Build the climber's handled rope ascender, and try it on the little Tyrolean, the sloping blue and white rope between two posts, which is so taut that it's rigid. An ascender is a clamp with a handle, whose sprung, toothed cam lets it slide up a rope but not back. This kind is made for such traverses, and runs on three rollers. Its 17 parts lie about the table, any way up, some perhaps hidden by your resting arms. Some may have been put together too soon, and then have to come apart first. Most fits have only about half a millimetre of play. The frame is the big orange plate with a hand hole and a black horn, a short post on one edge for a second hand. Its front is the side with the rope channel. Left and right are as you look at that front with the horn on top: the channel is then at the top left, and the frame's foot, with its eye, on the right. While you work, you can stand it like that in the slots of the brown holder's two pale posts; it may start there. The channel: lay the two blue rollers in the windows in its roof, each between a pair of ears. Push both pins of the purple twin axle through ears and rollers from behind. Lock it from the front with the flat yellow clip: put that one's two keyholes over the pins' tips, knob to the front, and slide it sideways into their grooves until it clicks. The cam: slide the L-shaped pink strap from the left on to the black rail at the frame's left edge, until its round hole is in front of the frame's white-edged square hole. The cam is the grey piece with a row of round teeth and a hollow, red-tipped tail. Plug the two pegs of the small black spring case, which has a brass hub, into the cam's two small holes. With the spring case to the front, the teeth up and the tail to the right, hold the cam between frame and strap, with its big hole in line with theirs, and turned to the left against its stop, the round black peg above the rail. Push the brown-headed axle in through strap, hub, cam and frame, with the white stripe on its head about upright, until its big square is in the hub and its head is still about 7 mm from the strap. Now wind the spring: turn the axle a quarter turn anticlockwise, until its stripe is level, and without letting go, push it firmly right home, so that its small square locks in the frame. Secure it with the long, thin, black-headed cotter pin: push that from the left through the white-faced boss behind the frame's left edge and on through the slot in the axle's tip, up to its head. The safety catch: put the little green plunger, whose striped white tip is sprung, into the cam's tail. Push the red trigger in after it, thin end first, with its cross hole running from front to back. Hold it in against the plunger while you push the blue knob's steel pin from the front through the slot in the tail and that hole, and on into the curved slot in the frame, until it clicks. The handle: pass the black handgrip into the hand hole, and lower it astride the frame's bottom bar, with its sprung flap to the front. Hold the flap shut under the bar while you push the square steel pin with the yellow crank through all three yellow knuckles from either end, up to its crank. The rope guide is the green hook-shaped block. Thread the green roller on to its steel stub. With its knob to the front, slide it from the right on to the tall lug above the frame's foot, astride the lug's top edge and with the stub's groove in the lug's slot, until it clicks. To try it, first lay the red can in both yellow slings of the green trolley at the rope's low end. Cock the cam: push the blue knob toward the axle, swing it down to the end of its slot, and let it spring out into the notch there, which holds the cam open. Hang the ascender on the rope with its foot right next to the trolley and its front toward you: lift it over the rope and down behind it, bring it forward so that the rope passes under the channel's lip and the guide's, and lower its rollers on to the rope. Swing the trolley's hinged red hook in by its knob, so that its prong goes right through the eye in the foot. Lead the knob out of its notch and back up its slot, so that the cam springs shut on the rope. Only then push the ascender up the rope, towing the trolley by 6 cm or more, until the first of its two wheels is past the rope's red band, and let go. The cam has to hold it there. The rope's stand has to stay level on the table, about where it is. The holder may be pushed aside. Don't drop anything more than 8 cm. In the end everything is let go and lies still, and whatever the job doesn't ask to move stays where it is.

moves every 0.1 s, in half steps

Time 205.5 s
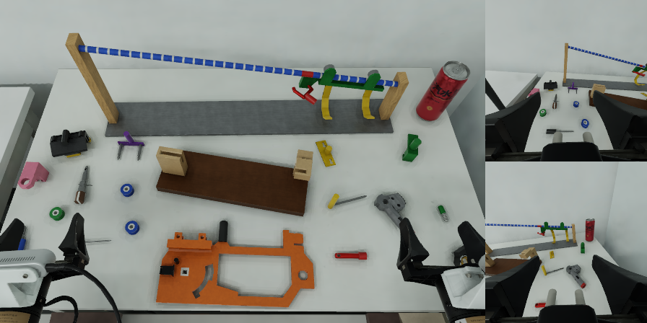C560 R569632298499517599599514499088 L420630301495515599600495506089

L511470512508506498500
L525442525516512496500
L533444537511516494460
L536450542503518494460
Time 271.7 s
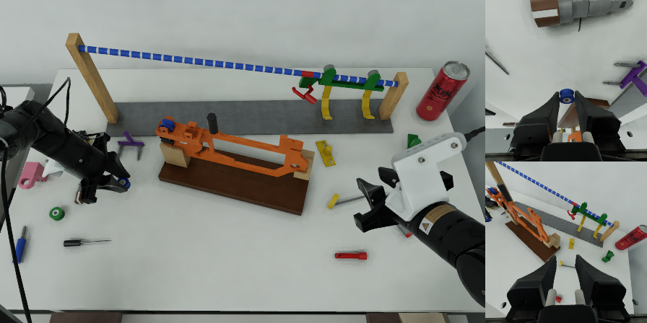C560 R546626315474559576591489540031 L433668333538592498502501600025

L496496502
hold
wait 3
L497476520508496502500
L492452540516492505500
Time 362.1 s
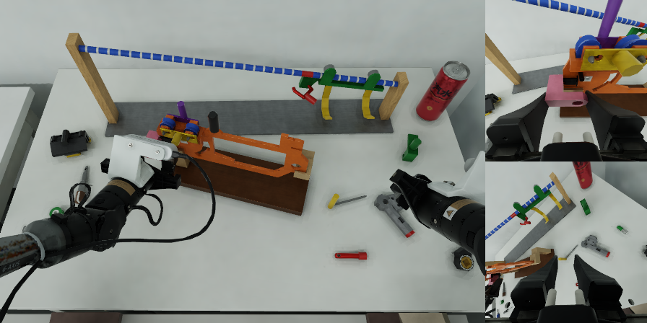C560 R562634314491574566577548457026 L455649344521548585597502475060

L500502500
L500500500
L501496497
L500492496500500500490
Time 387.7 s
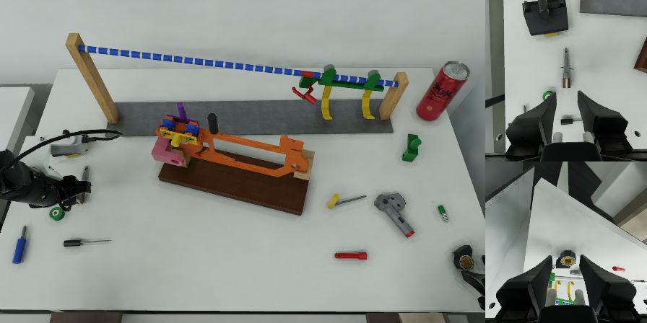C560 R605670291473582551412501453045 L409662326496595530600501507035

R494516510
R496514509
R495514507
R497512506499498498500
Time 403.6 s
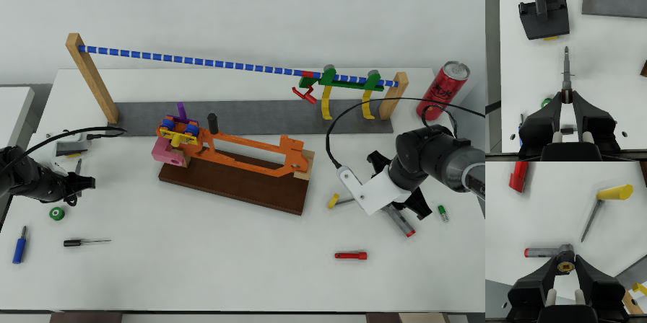C560 R569666324512599510450497587030 L408666330495595530600502508018

R497510499
R497510499
R497510499
R497510499
R497510499
R497510499
R497510499
R497510499
R497510499
R497510499
R497510499
R496504497496504500490
R497500495493506499490
R498496496492508498490
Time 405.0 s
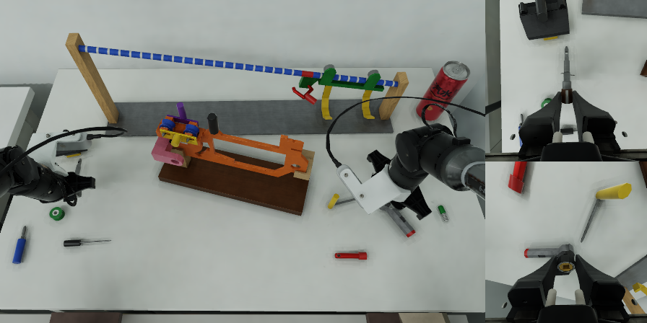C560 R569666325512599509452498588030 L408666330495595530600502508018

R499494498494510497490
R497492504496508497490
R497490506498508496490
R497490504
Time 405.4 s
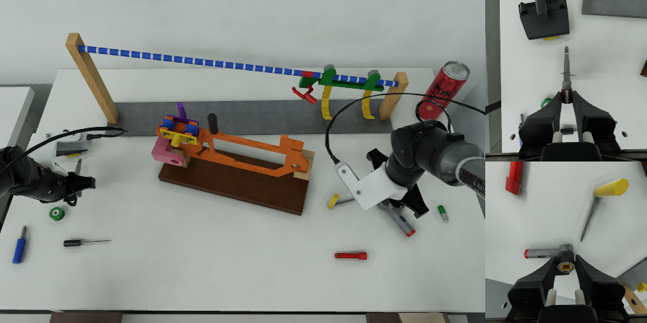C560 R569666325515599507455501589030 L408666330495595530600502508018

R497490504
R497490504
R497490504
R499490503
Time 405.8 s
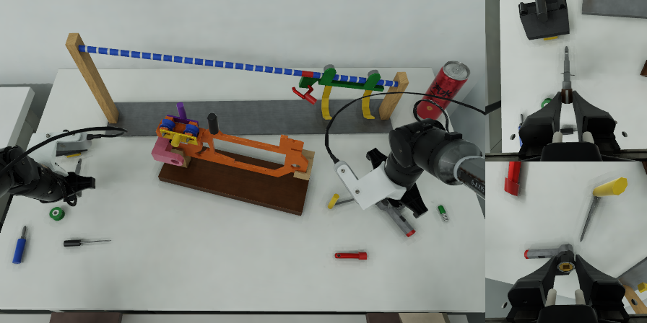C560 R569666325515599506456501590030 L408666330495595530600502508018

R499490503
R499490503
R499492503
R499494503
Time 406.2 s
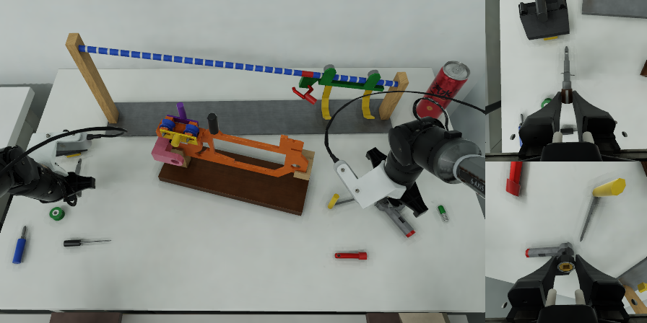C560 R569665325515599506456502590030 L408666330495595530600502508018

R499494503
R498496501
hold
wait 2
R497498499504502498490
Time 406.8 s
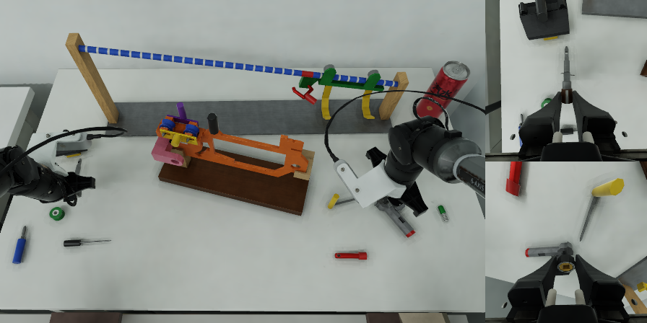C560 R569665325515599506456502590030 L408666330495595530600502508018

R496500497504504495490
R498502496505506493490
R502504495505504493490
R502504495503502494490
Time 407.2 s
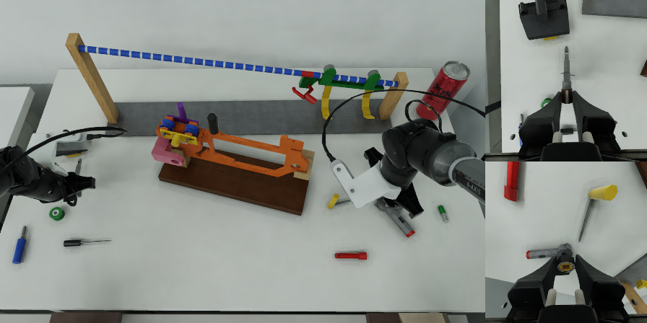C560 R567665325518598507459501591030 L408666330495595530600502508018

R503504496503502494490
R504504498503502494490
R504504498503502494490
R504504498
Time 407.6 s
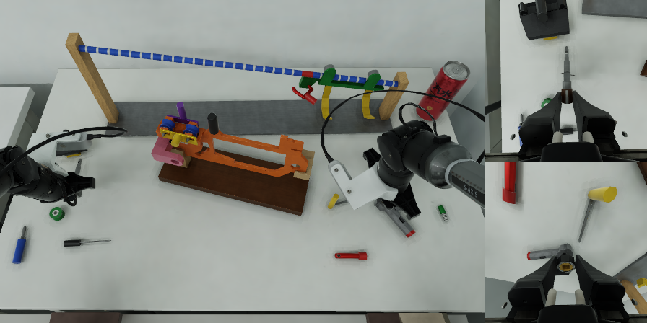C560 R567665324520598508461500592030 L408666330495595530600502508018

R504504500
R506504499
R506504499
R504504500
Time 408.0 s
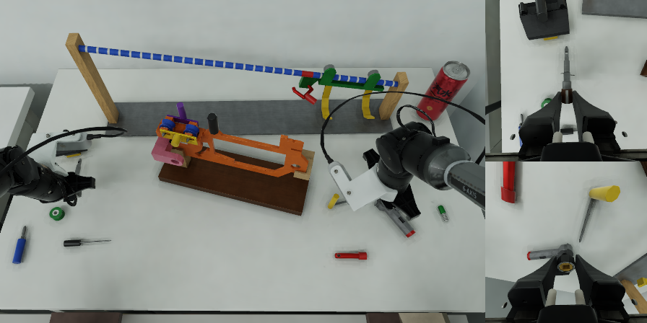C560 R567665324521597509461500592030 L408666330495595530600502508018

hold
hold
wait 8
R499502498500498500490
hold
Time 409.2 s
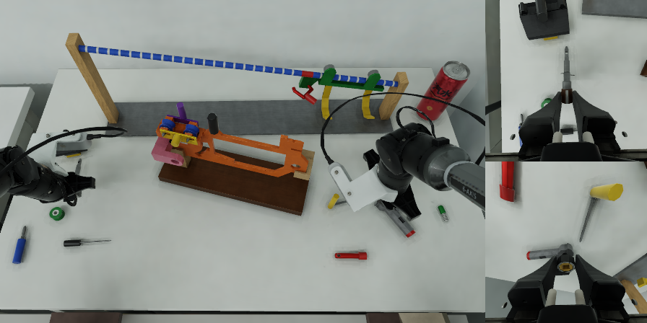C560 R568665324521597509461500592030 L408666330495595530600502508018

R501502497500496500490
R500500500502494499490
R500500500502494499490
hold
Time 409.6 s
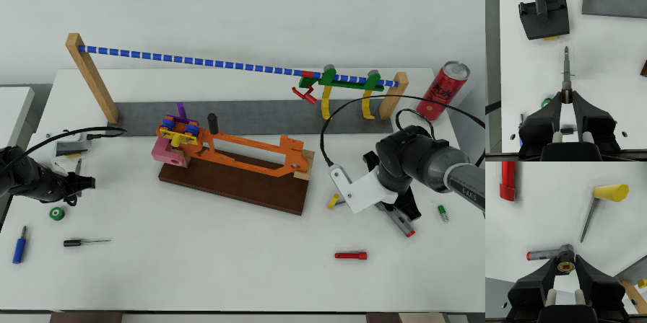C560 R568666324521597510459500591030 L408666330495595530600502508018

hold
R499502503
R501504502
R501506502501498502490
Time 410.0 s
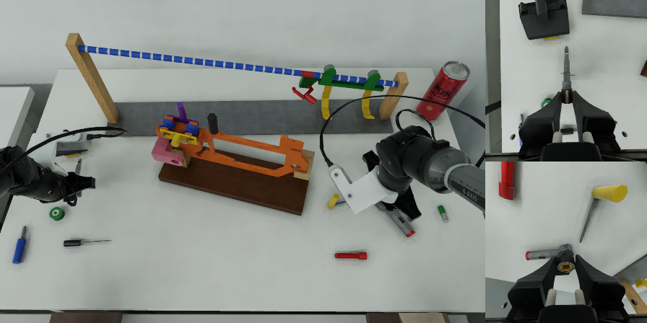C560 R568666324521597511458499591030 L408666330495595530600502508018

R500508500
R499510498
R500514496
R501512497
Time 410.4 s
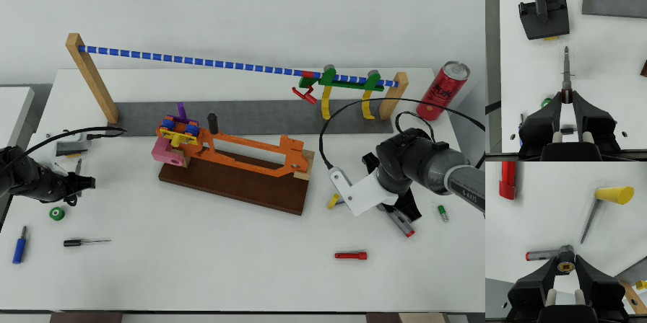C560 R568666324521597511457499590030 L408666330495595530600502508018

R501510497
R502506499
R502506499
R502506499
R502506499
R502506499
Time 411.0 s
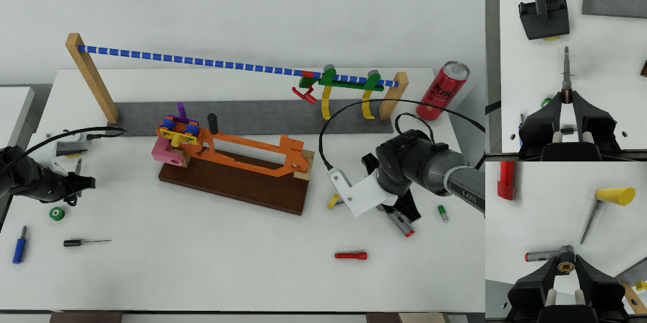C560 R567667324521597511457499590030 L408666330495595530600502508018

R502504499
hold
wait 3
R498504501
R497506504
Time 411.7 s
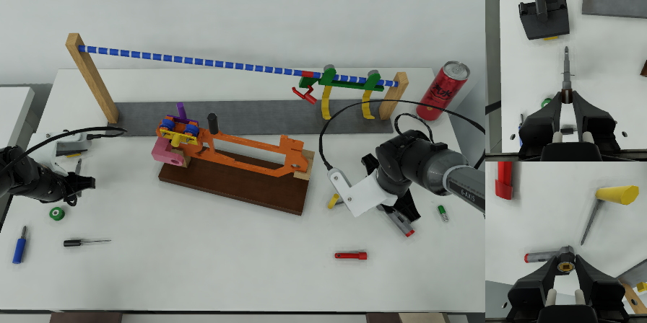C560 R568668324521597511457499590030 L408666330495595530600502508018

R498508501
R500508500
R500506500
R502502499
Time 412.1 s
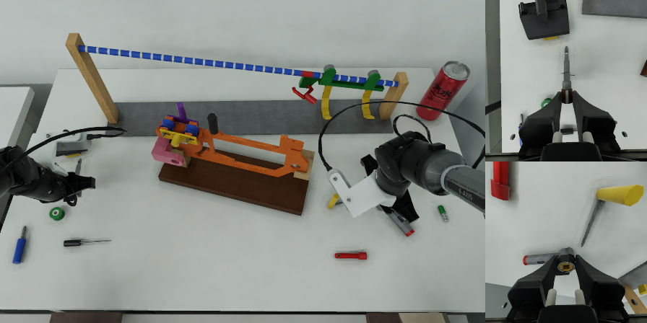C560 R567669324520597511457499590030 L408666330495595530600502508018

hold
hold
R501502497499500498514
R501502497499500498513
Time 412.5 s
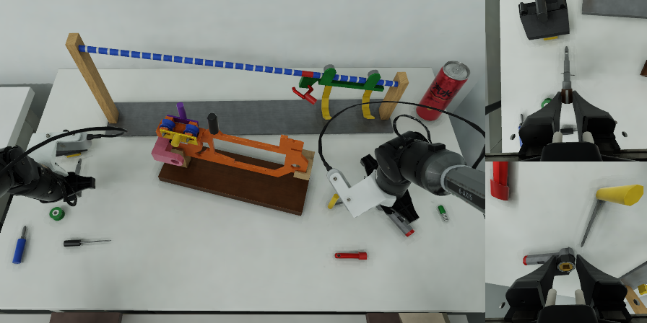C560 R567669324520597511457499590037 L408666330495595530600502508018

R501502497499500498509
hold
hold
hold
R494480497
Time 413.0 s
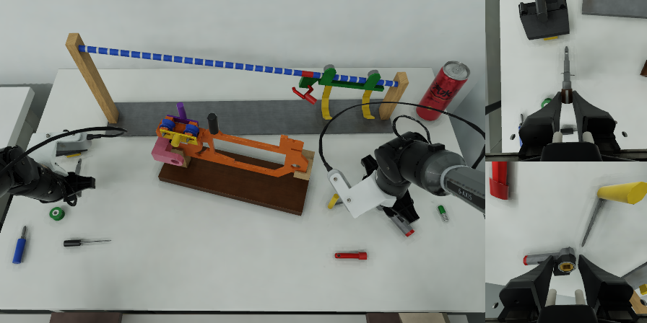C560 R568669324521597511458499591041 L408666330495595530600502508018

R490460494497500499500
R499452514510506502500
R505452540525510505500
R525464552534520505494
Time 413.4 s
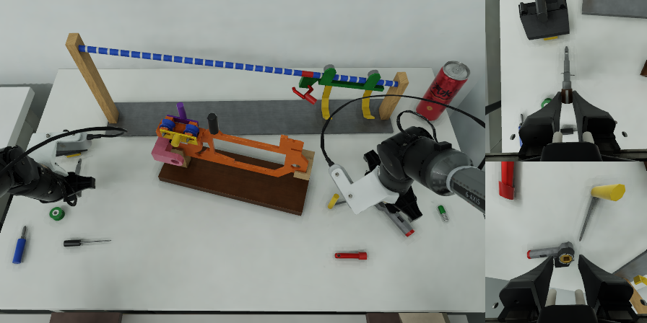C560 R568664325522597514460496592040 L408666330495595530600502508018

R547472559539528504494
R559476564542532507500
R560478563545532508500
R570478560549536511500
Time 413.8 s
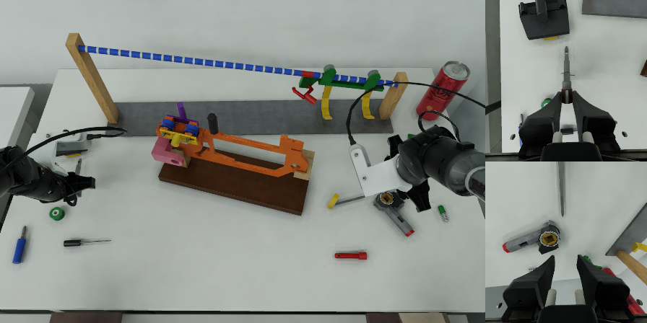C560 R578663333523593528478477595036 L408666330495595530600502508018

R579476560554538512500
R583476546553536515500
R580476537552534518500
R569476523550526521500
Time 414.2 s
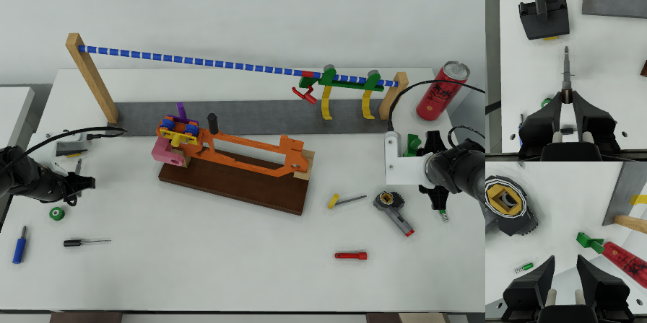C560 R592663337526586544501454589036 L408666330495595530600502508018

R558476512548522522500
R542476503545516526500
R533476498544514528500
R517476493542510532500
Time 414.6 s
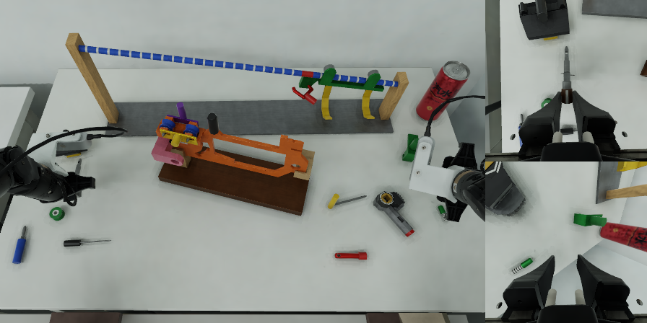C560 R600664334522580556518440578036 L408666330495595530600502508018

R508476489539510536500
R491476482538508541500
R480476479537506544500
R466476475534506548500
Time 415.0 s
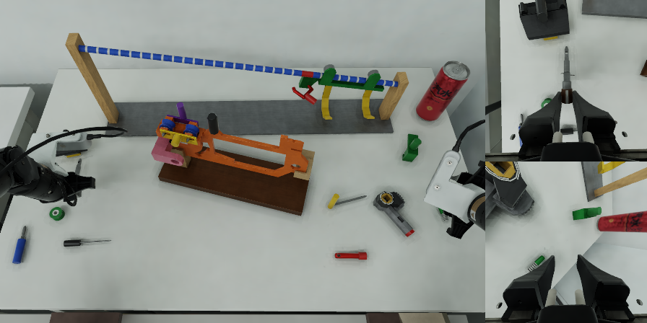C560 R601665328512575565532435569036 L408666330495595530600502508018

R459474474532506551500
R447474472530506557500
R438474469528506562500
R437478466522508563500
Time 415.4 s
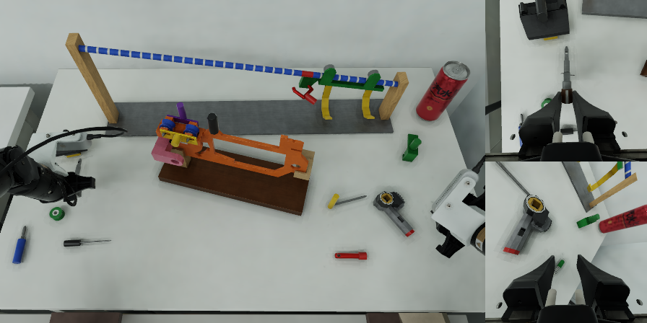C560 R594665320496569572552440561036 L408666330495595530600502508018

R438480465517510561500
R442478472515510558500
R444474480515508553500
R449472489515508551500
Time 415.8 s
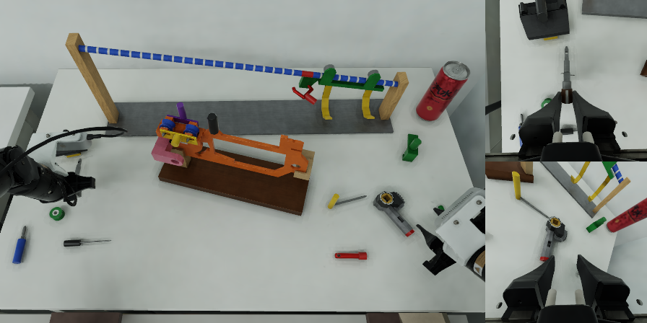C560 R585665311480564574571458556036 L408666330495595530600502508018

R452470494515506551500
R465478498510508549500
R475488500506508549500
R488502504499508546500
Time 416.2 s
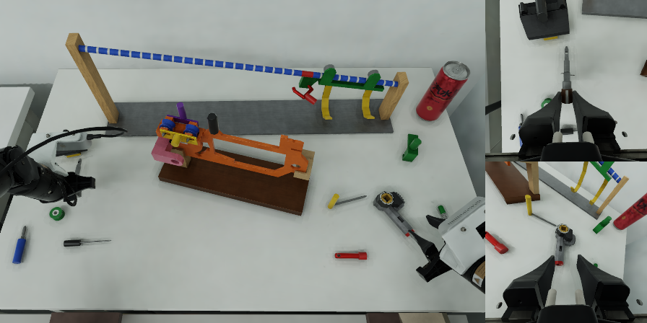C560 R580666308470560574580474554036 L408666330495595530600502508018

R496510509498508544500
R501512515500506538500
R503512519501504536500
R499506519502504530500
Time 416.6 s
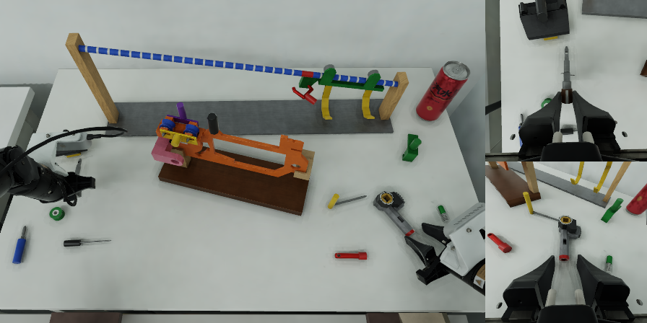C560 R581671307463561570584490553036 L408666330495595530600502508018

R495504516504504529500
R493492517508504523500
R496484518511504517500
R497484515511504512500
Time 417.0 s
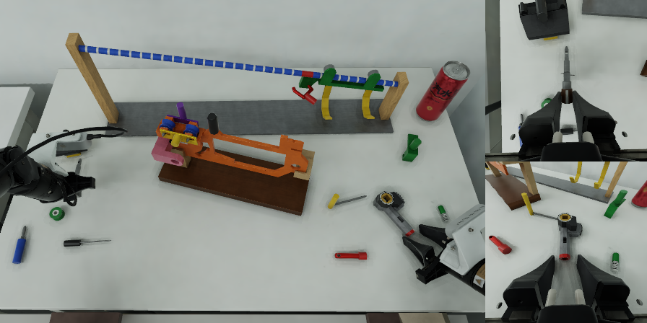C560 R581673307459560569585498553036 L408666330495595530600502508018

R497484515510504511500
R497482515510504511500
R497482515509502509500
R499484514509502509500
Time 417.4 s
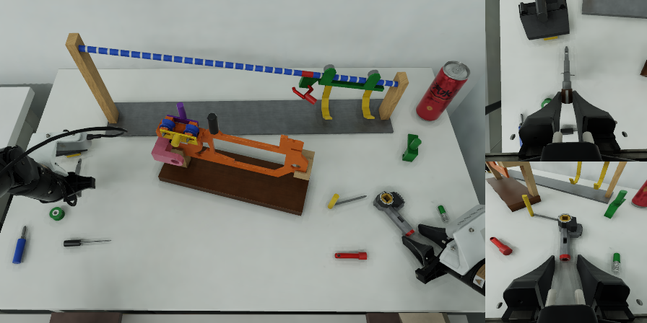C560 R580673308457558569585499553036 L408666330495595530600502508018

R498484513508502507500
R498488510506502503500
R501492506
R502496504
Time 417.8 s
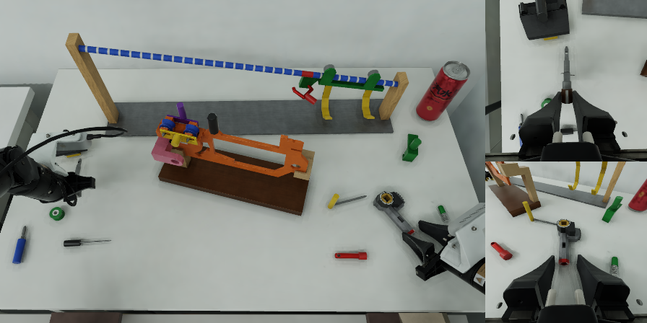C560 R580672309457555571585500552036 L408666330495595530600502508018

hold
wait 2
R495502503
R492504506499498498500
R488508507
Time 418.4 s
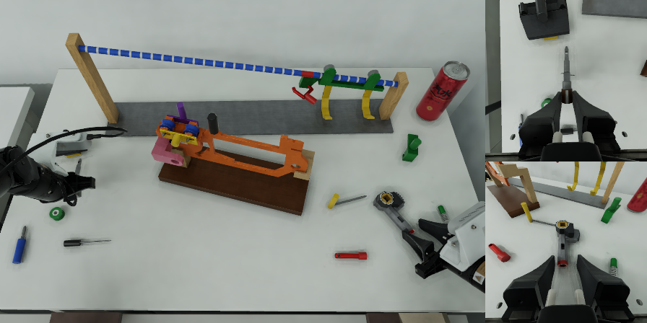C560 R580672310457555572586499552036 L408666330495595530600502508018

R487510505
R488510502496498500500
R487510500
R487510498
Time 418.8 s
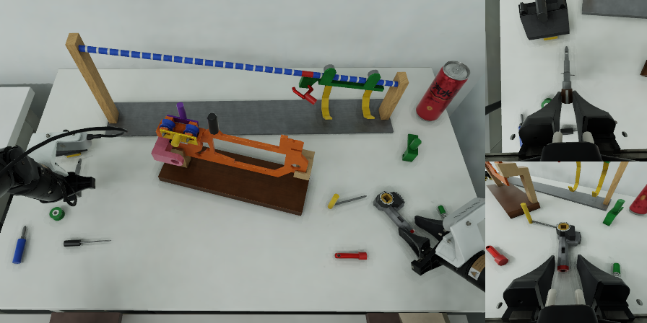C560 R579672311457555572585499552036 L408666330495595530600502508018

R491510496
R492510493
R494510492
R494508492
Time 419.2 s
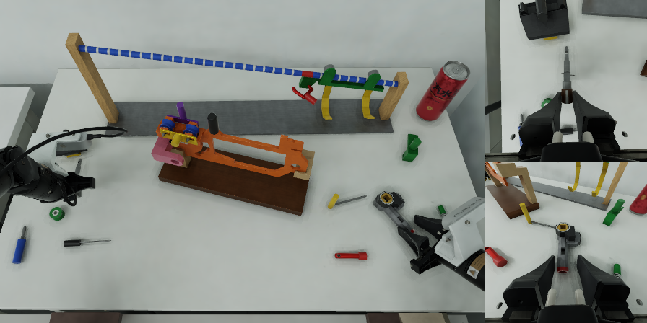C560 R579672312457555572585499552036 L408666330495595530600502508018

R492508493
R492508493
R494504494
R498502496
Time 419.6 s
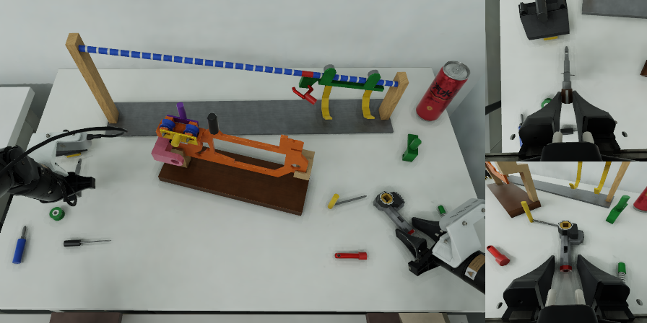C560 R578673311456556570585500552036 L408666330495595530600502508018

hold
hold
R500500500500498500473
R500500500500498500473
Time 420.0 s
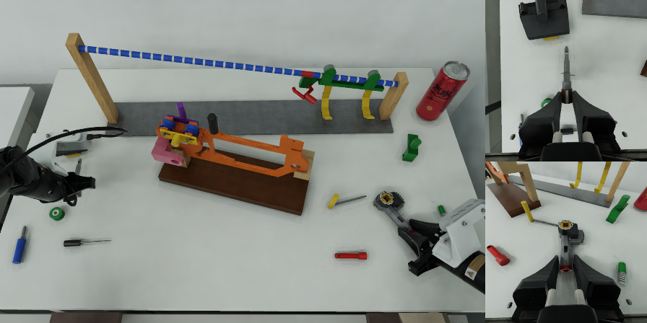C560 R578673311456556570585500552021 L408666330495595530600502508018

R500500500500500500486
R501500502502500499491
R500500500502498499491
R500500500500498500491
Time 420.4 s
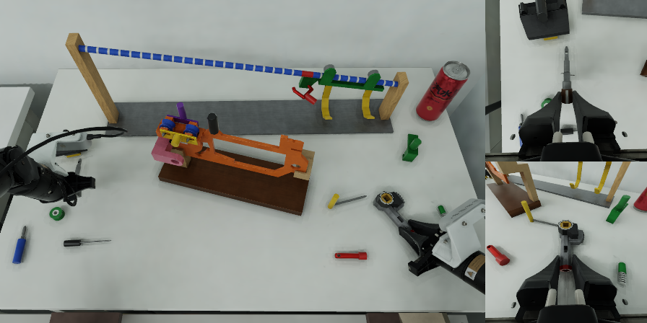C560 R578673311456556570585500553018 L408666330495595530600502508018

hold
hold
R501488497501498502490
R502478495
R503466489502502504490
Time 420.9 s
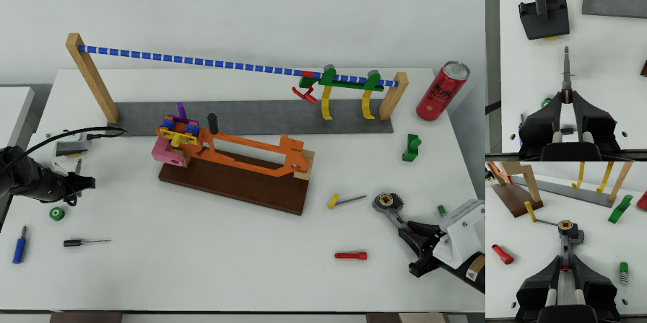C560 R577673310455556569584502554018 L408666330495595530600502508018

R506458490502504504490
R512456496504508500490
R513458500507510496490
R509468504510508497490
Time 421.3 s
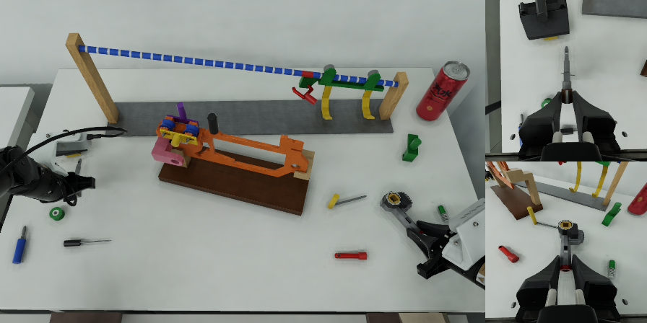C560 R579667308458557570586499552018 L408666330495595530600502508018

R503478505507506501490
R500484504506504503490
R500486504505504504490
R500488504505504504490
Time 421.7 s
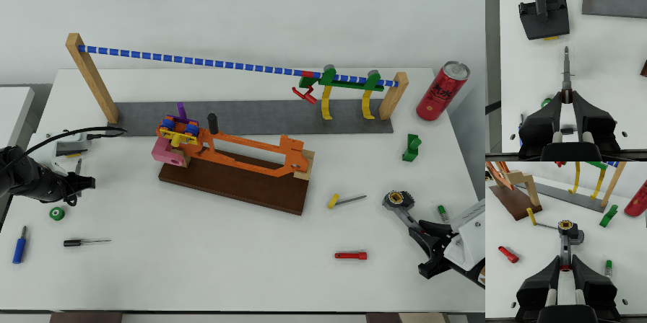C560 R579666308459557571586498551018 L408666330495595530600502508018

R500488504504504503490
R500490504
R499492503
R499496503
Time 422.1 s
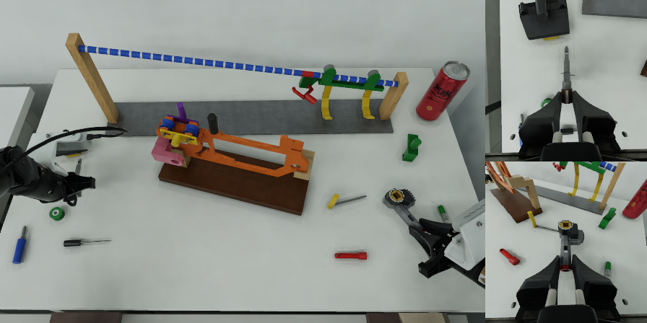C560 R579665309459556572586498551018 L408666330495595530600502508018

hold
hold
hold
hold
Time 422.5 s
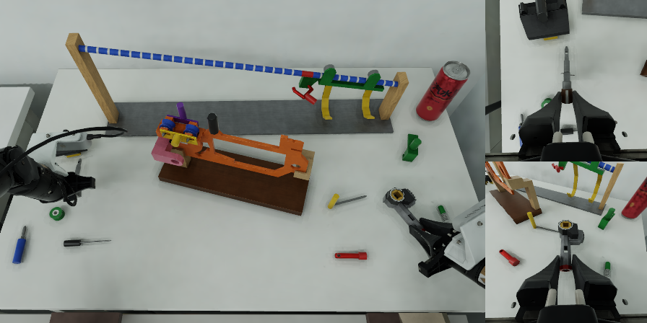C560 R579665309459556573587498550018 L408666330495595530600502508018

hold
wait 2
R509472513507506505490
R521444527512512510490
R524410550522514504490
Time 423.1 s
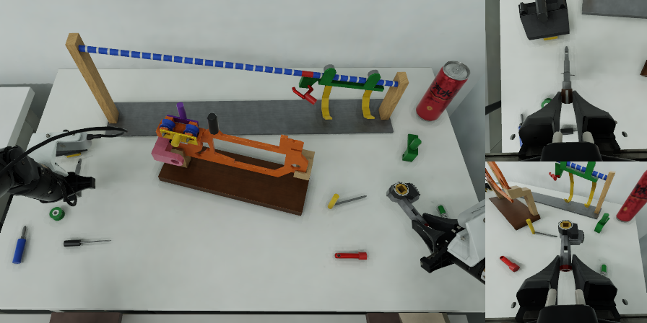C560 R580660311461552576589499546018 L408666330495595530600502508018

R531388567530514493490
R506372580543500475490
R484362590556488464490
R460358587562480456490
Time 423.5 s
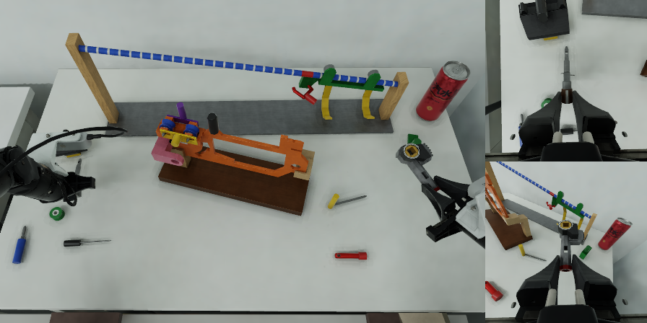C560 R578642322464538585585478547018 L408666330495595530600502508018

R447356584568476453490
R435354573571478455490
R429352562573480459490
R423348547574484465490
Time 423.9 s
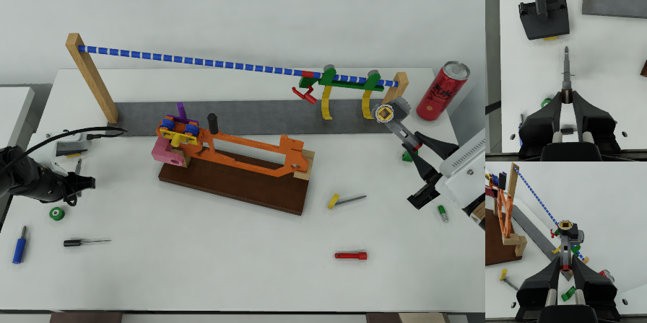C560 R564623332454517587567442546018 L408666330495595530600502508018

R419346539574486470490
R414344525574488477490
R413344515574490481490
R412352504570494488490
